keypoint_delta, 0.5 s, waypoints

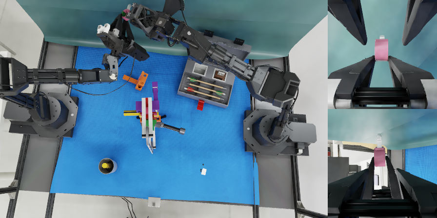R -92 672 481, -70 47 54, 55 84 -3, 41. L -132 694 500, 17 -12 98, 55 84 1, 19. Camera 1047, 1 97 25, 100 -1 0

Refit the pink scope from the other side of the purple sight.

R489502508497491501501499505 L503496500493480499513512499
